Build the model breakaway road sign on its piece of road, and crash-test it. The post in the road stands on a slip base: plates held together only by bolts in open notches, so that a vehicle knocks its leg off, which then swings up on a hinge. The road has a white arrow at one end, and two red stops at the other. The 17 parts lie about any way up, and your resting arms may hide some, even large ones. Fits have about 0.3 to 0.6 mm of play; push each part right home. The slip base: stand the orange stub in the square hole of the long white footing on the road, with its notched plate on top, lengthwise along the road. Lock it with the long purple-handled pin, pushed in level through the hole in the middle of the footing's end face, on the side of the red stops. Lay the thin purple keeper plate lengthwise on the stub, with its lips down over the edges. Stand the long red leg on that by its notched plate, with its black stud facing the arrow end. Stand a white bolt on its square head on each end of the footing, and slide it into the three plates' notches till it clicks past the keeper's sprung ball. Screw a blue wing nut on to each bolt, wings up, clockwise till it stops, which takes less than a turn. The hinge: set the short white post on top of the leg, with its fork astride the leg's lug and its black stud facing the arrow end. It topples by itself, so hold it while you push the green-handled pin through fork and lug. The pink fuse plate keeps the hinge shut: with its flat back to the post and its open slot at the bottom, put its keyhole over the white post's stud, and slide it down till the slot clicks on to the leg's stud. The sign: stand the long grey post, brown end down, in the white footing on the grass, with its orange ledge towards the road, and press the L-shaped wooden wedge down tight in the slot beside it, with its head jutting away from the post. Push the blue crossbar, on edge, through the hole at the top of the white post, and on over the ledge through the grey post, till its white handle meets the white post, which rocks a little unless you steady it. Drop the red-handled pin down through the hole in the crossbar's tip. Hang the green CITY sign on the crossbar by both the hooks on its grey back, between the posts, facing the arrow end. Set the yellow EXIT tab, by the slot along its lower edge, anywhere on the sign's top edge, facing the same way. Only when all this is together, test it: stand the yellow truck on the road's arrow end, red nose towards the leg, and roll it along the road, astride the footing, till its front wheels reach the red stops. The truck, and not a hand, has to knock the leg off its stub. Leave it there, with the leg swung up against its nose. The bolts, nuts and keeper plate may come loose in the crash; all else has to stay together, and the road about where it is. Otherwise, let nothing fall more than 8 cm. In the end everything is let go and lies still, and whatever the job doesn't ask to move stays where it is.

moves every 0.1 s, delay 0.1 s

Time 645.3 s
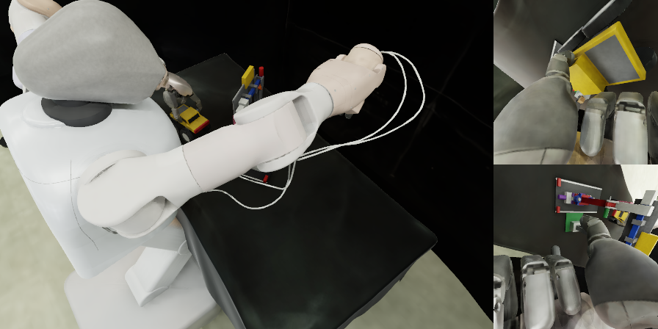C553 R551672422453586481437452439057e511611351 L444711465507596473565516574064e349623472

L510500489500497500490
L510499490500497500490
L508499492
L509500491500498500490
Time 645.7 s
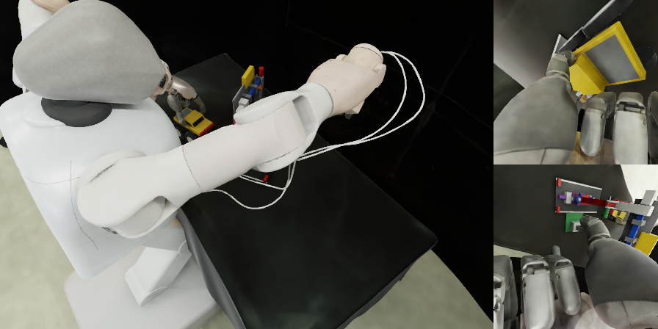C553 R551672422453586481437452439057e511611351 L448711460508596473562516577064e356621475

L510501491500496500490
L511500490500496500490
L510500490500497500490
L511499491500497500490
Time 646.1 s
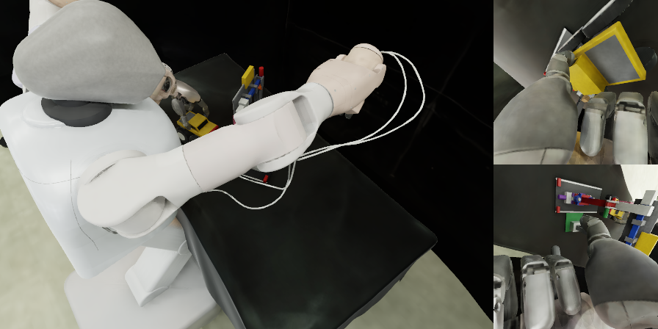C553 R551672422453586481437452439057e511611351 L452711456509596473557517580064e366617477

L511499491501497500490
L511499491501497499490
L509500492
L509501492500498500490e533485493
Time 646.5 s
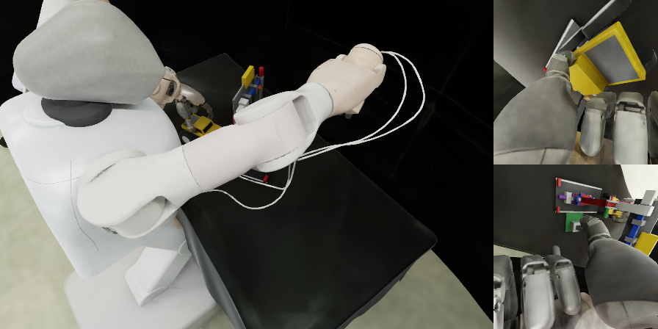C553 R551672422453586481437452439057e511611351 L457711453511596474553516583064e383606477

L511501492500496500490e537484491
L512500492501496500490
L511501492500497500490
L510501493500497500490
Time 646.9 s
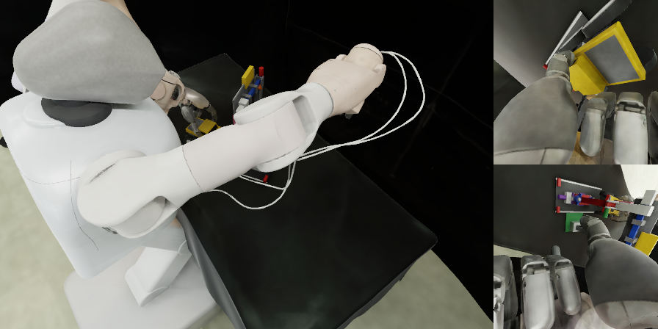C553 R551672422453586481437452439057e511611351 L461711449513596475549516586064e396601474

L509500494500497500490e525491489
L508500495500498500490
L506500497
L505500497500498500490e517494490
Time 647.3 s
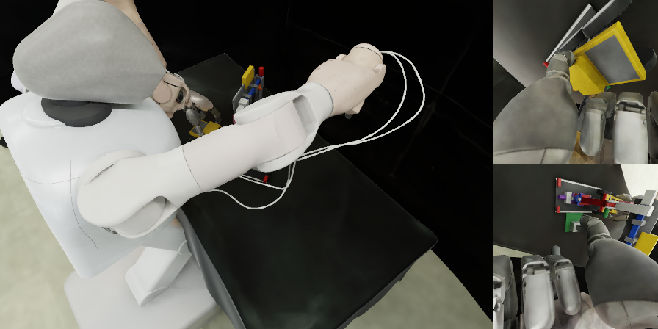C553 R551672422453586481437452439057e511611351 L465712447513596475545517588064e404599471

L506500496501497500490e521491487
L507500496
L505501497500498500490
L505501497
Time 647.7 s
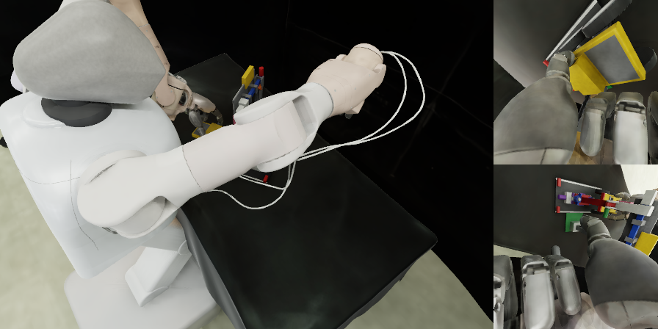C553 R551672422453586481437452439057e511611351 L467712445514596476542516589064e410597467

L505500497500499499490e517491486
L504500498500498499490e519489483
L504499499
L504500498
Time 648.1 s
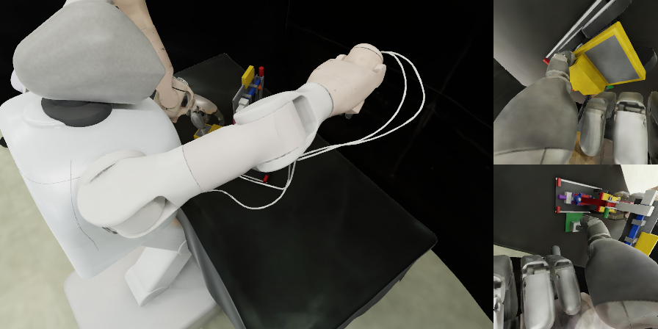C553 R551672422453586481437452439057e511611351 L468712444515596476540516590064e415595463

L503500499e511495490
L503500499500499500490e513493487
L504500498
L503500498500499500490
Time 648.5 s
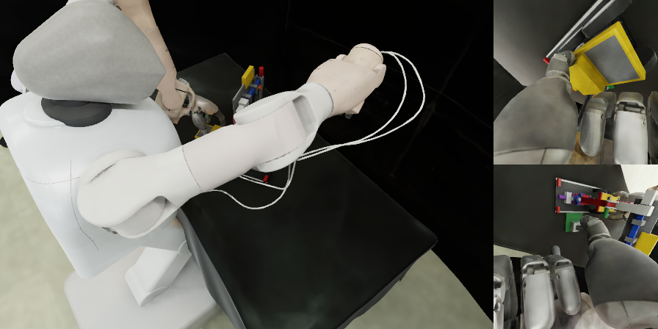C553 R551672422453586481437452439057e511611351 L470712443515596476539516590064e419593460

L503500499e510496489
L504500499500498500490e512495486
L505499498
L504500498
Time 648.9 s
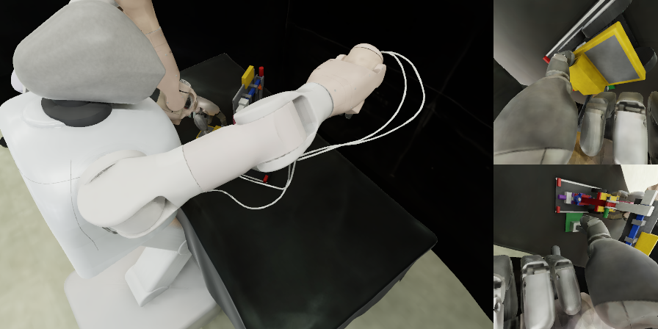C553 R551672422453586481437452439057e511611351 L471712442515596476537517591064e422592457

L503500499501499499490
Le506498493
Le505497493
hold
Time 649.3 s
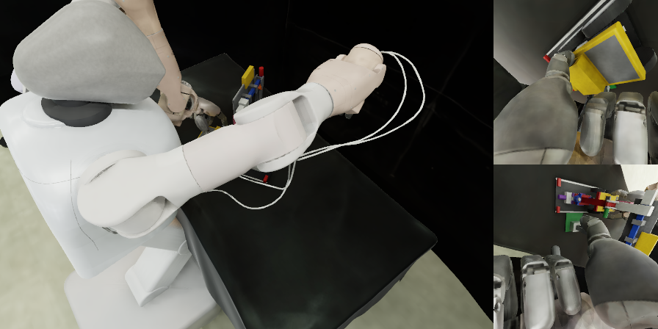C553 R551672422453586481437452439057e511611351 L472712441516596477536516592064e424592455

hold
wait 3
L501502500
L501503500
L500504499
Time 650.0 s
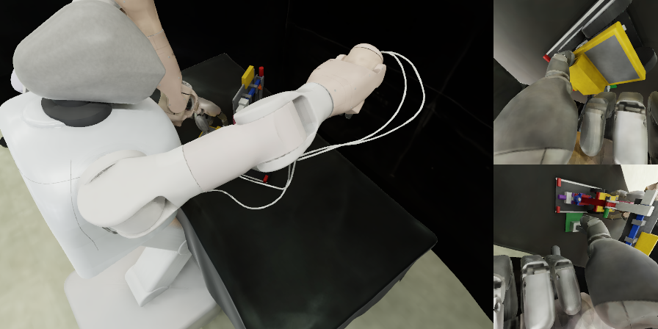C553 R551672422453586481437452439057e511611351 L472713442516596477537516592064e424592454

L501503499
L501503500
L501504500e505500495
L501504499e506501494
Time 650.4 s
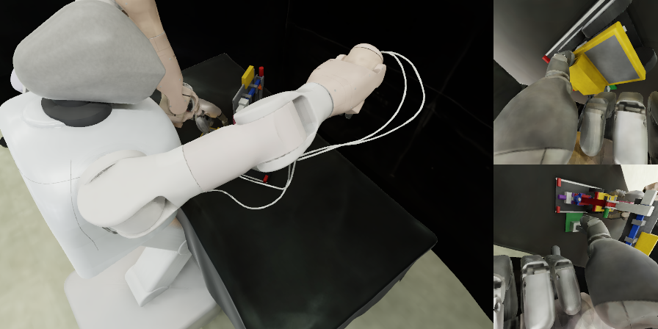C553 R551672422453586481437452439057e511611351 L472714441516596477536516592064e425593454

L501503499
L500503500
L500503500
L500502500
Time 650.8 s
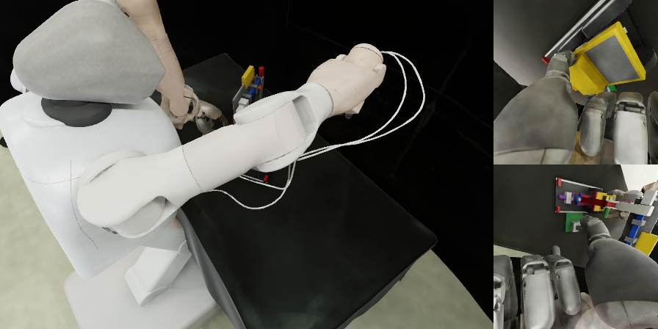C553 R551672422453586481437452439057e511611351 L473716441516596477537516592064e427594453

L500502500
hold
hold
hold
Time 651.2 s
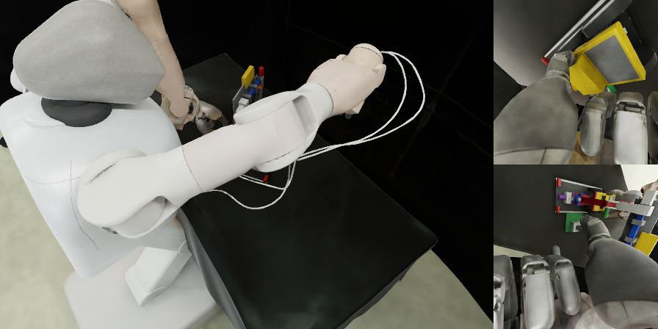C553 R551672422453586481437452439057e511611351 L473716441516596477537516592064e428595453

hold
L499500500500501500515
L499500500500501500515
L500501501500500500510
L500500500
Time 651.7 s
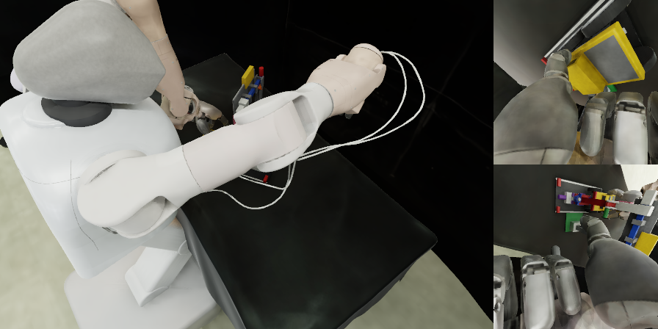C553 R551672422453586481437452439057e511611351 L473716441516596477537516592072e427595453

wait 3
L500498500
L499496501
L498493502
L498490502
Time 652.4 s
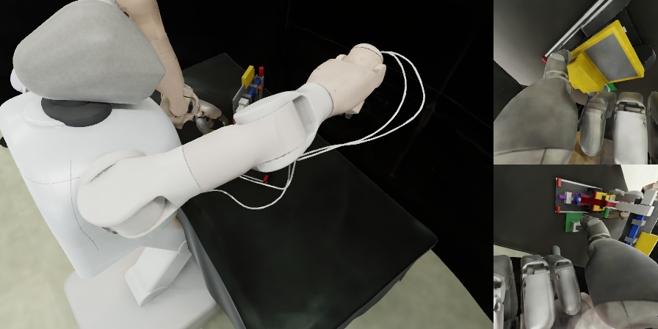C553 R551672422453586481437452439057e511611351 L472715442516596477537516592073e427593453

L499488503
L498487504
L498491503
L499496501
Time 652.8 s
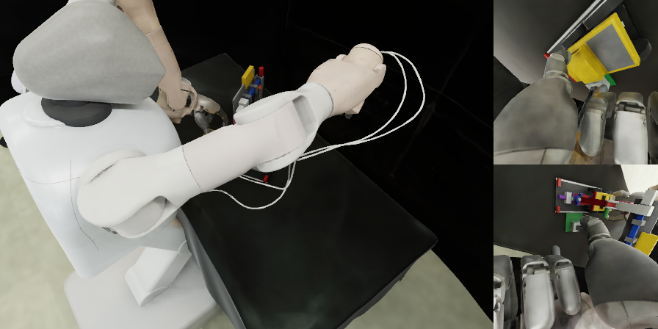C553 R551672422453586481437452439057e511611351 L472710443516596477537516591073e423589453

hold
hold
hold
L497497503499500501491
L494492506500500500491
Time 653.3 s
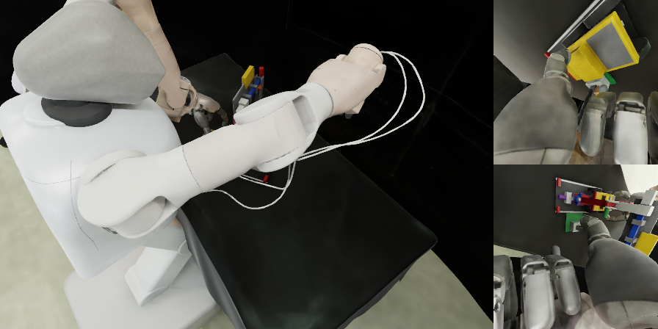C553 R551672422453586481437452439057e511611351 L471709443516596477537516591072e422588453

L493490507
L495493506
L494499507500500500485
L492504508500500500485
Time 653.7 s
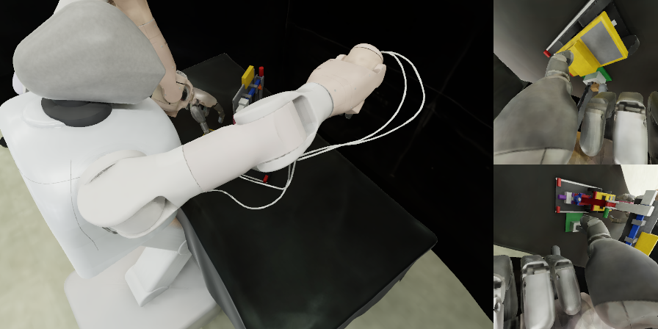C553 R551672422453586481437452439057e511611351 L468706446516596477537516592061e419585454

L491505508
L491505509
L492505509
L492505509
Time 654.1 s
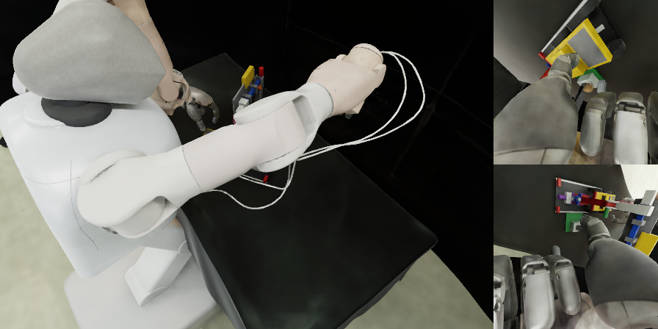C553 R551672422453586481437452439057e511611351 L465708450516596477537516592050e417586456

L494503507
L495505505500500500493
L494508506500500500493
L493510507
